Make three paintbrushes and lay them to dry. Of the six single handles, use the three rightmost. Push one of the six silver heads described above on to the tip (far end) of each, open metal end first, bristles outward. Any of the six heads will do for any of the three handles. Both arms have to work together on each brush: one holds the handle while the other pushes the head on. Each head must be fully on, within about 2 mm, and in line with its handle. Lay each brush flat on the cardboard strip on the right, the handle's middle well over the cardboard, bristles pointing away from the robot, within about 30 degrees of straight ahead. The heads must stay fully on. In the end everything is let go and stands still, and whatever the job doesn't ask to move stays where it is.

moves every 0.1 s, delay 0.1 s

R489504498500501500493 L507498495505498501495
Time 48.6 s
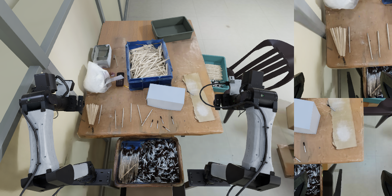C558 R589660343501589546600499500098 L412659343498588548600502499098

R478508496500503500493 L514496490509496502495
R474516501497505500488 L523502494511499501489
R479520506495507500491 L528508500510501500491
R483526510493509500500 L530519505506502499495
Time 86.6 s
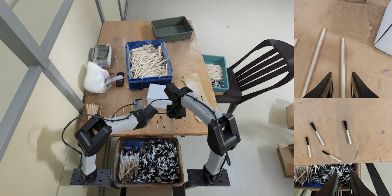C558 R536711348497600501600503495018 L485723366485571569597497524025

R507515498497502496500 L497513496497502504500
R507514498497502496500 L497513496497502504500
R507511498498501496500 L497513496497501504500
R508509498498501496500 L498512496497501504500
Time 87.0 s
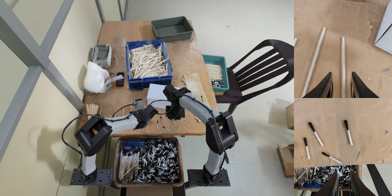C558 R536714348498600499600502494018 L485724366485571569597497523025

R508507499499501496500 L498511497498501504500
R509507499499501497500 L498511497498501504500
R509507499499501497500 L498511497498501504500
R509506499499501496500 L498511497498501504500
R509505499499501496500 L498510497498501504500
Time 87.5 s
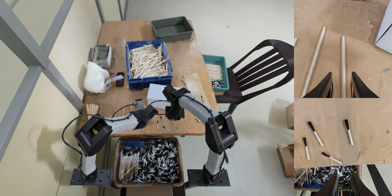C558 R535715348498600499600502494018 L485724366485571568597498523025

R509505499499501497500 L498508497498501503500
R509505500499501497500 L499504498
R509505500499501497500 L499503498
R509505500499501497500 L499503498
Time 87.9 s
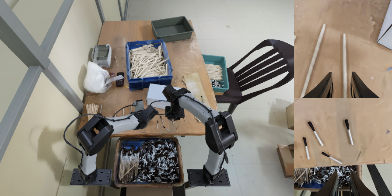C558 R535715348498600499600502494018 L484726365484572568597499523025

R509505500499501497500 L499503498
R509505499499501497500 L499503498
R509505499499501497500 L499503498
R507504500499501497500 L499503498
R506503500500501497500 L499502499
R506503501 L498502499
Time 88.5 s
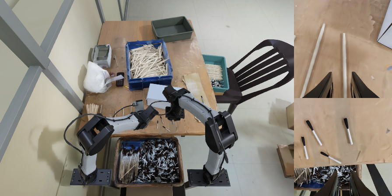C558 R536715347499600498600501494018 L485726365484572568597500523025

R506502501 L498501499
R506502501
R506502501
R506502501
R505502500
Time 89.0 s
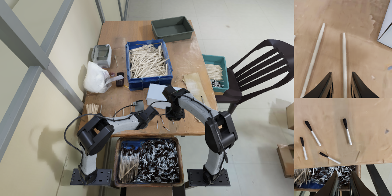C558 R536716347499600498600500494018 L485726365484572567597500523025

R504502500
R503501500
R502501500
hold
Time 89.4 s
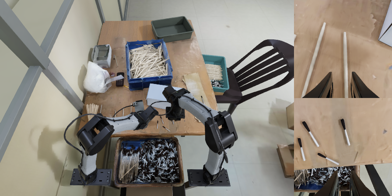C558 R537716347501600498600499494018 L484727365484572567597501523025

R501491503506496501500 L500500500
R501481506512491503500 L500501500
R502483509518487502500
R503485512523485501500 L500502500
R504491511523484499505 L501502501
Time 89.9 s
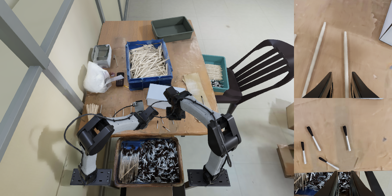C558 R537716350498599510600502500018 L484727365484572567597501523025

R506497508521483497505 L501503501
R512500510519484496500 L501503501
R517501512518485496500 L501503501
R514498509513489496500 L501502501
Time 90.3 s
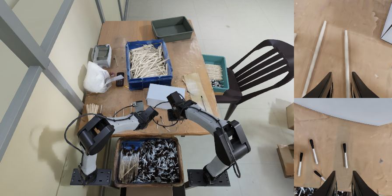C558 R539718354494595532599502514022 L484727365483573567597502522025

R508502503507493497500 L502501502
R500503501505495499500 L502501502
R497504500503497500500 L503501502
R496505499502497500500 L503500502
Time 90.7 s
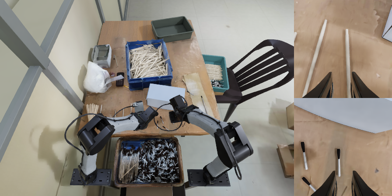C558 R541722355494592538598499519022 L483728364483573566597502522025

R496504500 L503500502
R496506499 L503500503
R495508499 L503500503
R494508498500498500500 L503500503
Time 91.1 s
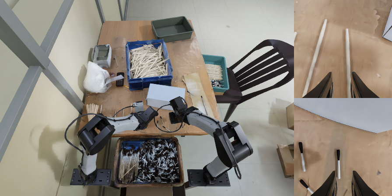C558 R541724355494592539598499519022 L483728364483573566597502522025

R495508498 L503500503
R496505498 L503500503
R496502499 L502500502
R496499499
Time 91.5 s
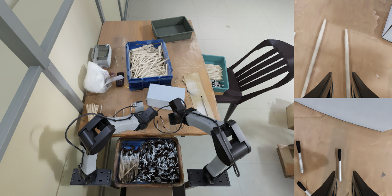C558 R540727355494592539598498520022 L484728365483573567597502522025

R496499500 L501499501
R496498500 L502499501
R496499500 L501499501
R496499500 L502499502
R496499500 L502499501
R496499500 L502499501
R496498500 L501499502
R498499500 L502499501
L502499501
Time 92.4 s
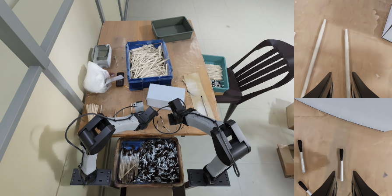C558 R540727354493592539598498521022 L484728365483573567597502522025

L501499502
L501499502
L502499501
L502499501
L502499502
L501499502
L501499502
L502499501
L501499501
L502499502
L501499502
L502499501
L502499501
L501499502
L498484502505497498500
R499500500 L494469502509494497500
L492460503512492496500
R499501500 L499453497517493494500
R500502500 L505453490521494493500
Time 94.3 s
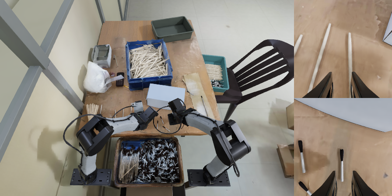C558 R540727355493592539598499521022 L482724364481570569597501525025

R500503500 L506476488515497497500
R500504499 L503493492508498499500
R500503499 L499504497503498501500
R500503499 L500503499
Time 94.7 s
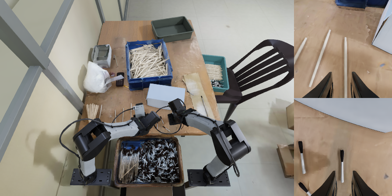C558 R539727355493591540598499521022 L485720360482562576597498525025

R500503499 L501507499501499500500
R500503499 L502508499501500500500
R500503499 L502508499500500501500
R500503500 L502508499
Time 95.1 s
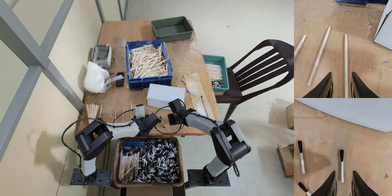C558 R539728355493592540598499521022 L485722359481562576597499525025

R500503500 L502507499500501500500
R500504500 L503507499500501500500
R500504499 L503507498499502501500
R500504499 L503507498
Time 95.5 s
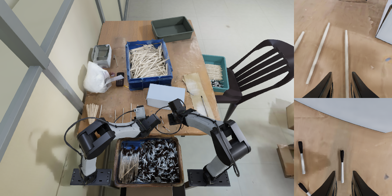C558 R539727355492591540598499521022 L485725359481563576597501524025

R500504499 L503504499
R500504499 L503502500
R500504499 L503501500
R500504499 L503500500
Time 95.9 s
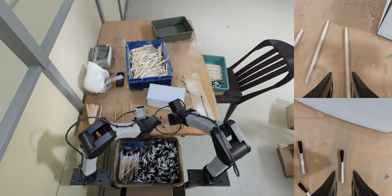C558 R539728355493591540598499521022 L485726359480563575597502523025

R500504499 L503500500
R500504499 L503500500
R500503499 L503500500
L503500500
L502500500
hold
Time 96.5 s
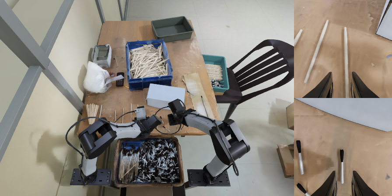C558 R539729355493592539598499521022 L486726359481563575597502523025

hold
hold
R496504498499496501500 L498506500502497498500
R492509496498492502500 L496511499505494497500
R494513496498494502500 L497517497503496499500
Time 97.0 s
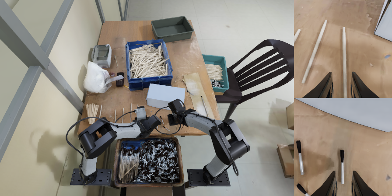C558 R539729355492592539598499522022 L486727359482563576597500523025

R497514497498497501500 L497516497501498501500
R500512499 L499512498500500501500
R500508499 L500506499
R501506500500500500500 L499506499500500501500
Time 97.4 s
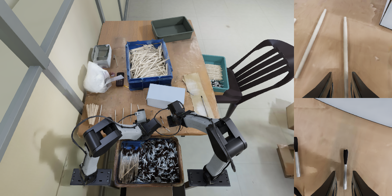C558 R538733354491592538597500524022 L486733358481562576597500524025

R501506500500501500500 L500507500
R502507501 L499508500499501501500
R503507500500502499500 L499509500
R504509499500503499500 L499511499
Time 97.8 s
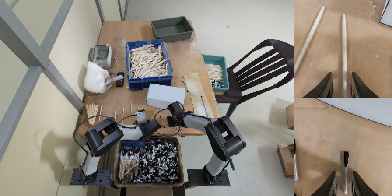C558 R538735355490592539597500524022 L487734358482562576597500523025

R505510498499503499500 L498512498
R505510496498503498500 L497512497
R506510494497502498500 L497512496497501501500
R506510494497502498500 L497512496496501501500
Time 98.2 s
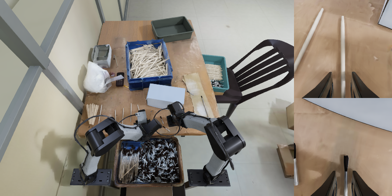C558 R538735356490591541597500523022 L487734358482560578597500523025

R505510494497502498500 L497512496496501501500
R506510494497502498500 L497512496496500501500
R506510494497501498500 L497512496496500501500
R505510494496501498500 L497512496496500501500
R506510494496501498500 L497512496496500501500
R505510494496501498500 L497512496496500501500
R505510494496501498495 L497512496496500501495
R505510494496501498495 L497512496496501501495
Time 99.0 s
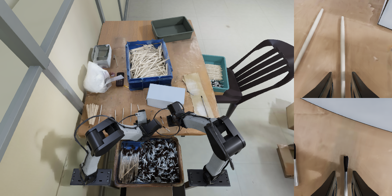C558 R538735356490590542597500523022 L487734358482560578597500523024

R505510494496501498490 L498511496496501501490
R506510494496501498491 L498511496495501500490
R506510494496501498493 L499511496495501500492
R506510494496501498495 L499511496495501500494
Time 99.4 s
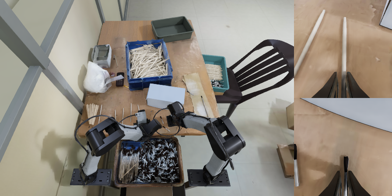C558 R538735356490590542597500523010 L486734359481559578597501524012

R506510493496501498495 L499511496495501500495
R507510493496501498495 L500511496495501500495
R507510493496501498500 L500511496495501500495
R506510493496501498500 L500511496495501500495
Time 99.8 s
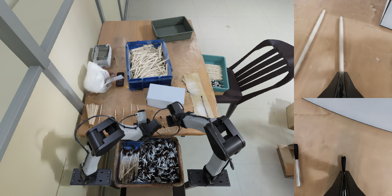C558 R537735356490590542597501523004 L486734359480559578597501524006

R506510493496501498500 L500511496495501500495
R506510493496501497505 L500511496495501500505
R506510493496501498500 L500511496495501500500
R507510493496501498500 L500511496495501500500
R507510493496502497500 L500511496495501500500
R506510493496501497500 L500511496495501500500
R507510493496501498500 L500511496495501499500
R508510494496502498500 L500511496495501499500
R507510493496502497500 L500510496495501499500
R506510493496501497500 L500511496495501499500
R507510493496501498500 L500511496495501499500
R508510494496502497500 L500511496495501499500
R507510493496501497500 L500511496495501500500
R503488503501501500500 L509490501498501496500
R499467512505502502500 L517469507500501491500
R497452513506507503500 L508465507501504492500
R494439515508511504500 L498462508502505491500
R492436521511513506500 L491464507504505494500
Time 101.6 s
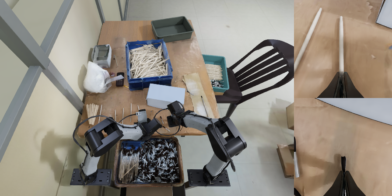C558 R539732354493592537598499520004 L488733358484563576598499521006

R490445519510517505500 L489463507505510497500
R493458513506521504500 L493460505506517499500
R490468512504525502500 L496458503506522500500
R487474515504527502500 L497458502506524502500
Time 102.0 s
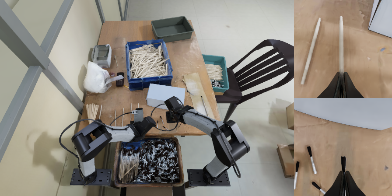C558 R537721355498592539600499506004 L485726357497562579600494508006

R482477517505529502500 L497464498505525503500
R480477517506531503500 L497468495505526503500
R476474519508532504500 L498471493506526501500
R474474520510533504500 L498473491506527500500
